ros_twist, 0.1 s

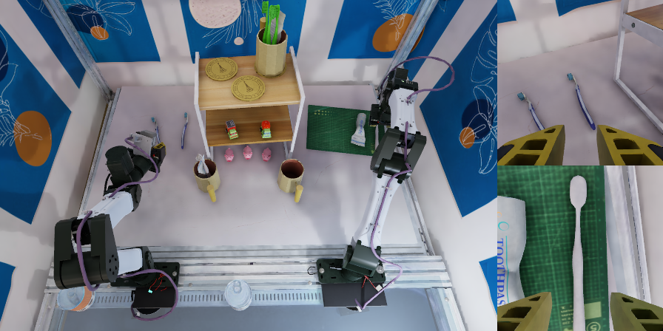R 513 -505 75, 20 -19 -96, -24 -96 14, 39. L 375 289 167, 91 -29 -30, -32 -94 -8, 20. Camera -164 -7 960, 50 0 -87, -2 -100 -1

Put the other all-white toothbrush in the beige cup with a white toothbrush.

right_twist: {linear: {x: 0.000, y: 0.000, z: 0.000}, angular: {x: 0.00, y: 0.00, z: 0.00}}
right_gripper: {position: 0.039}
left_twist: {linear: {x: 0.000, y: 0.000, z: 0.000}, angular: {x: 0.00, y: 0.00, z: 0.00}}
left_gripper: {position: 0.021}
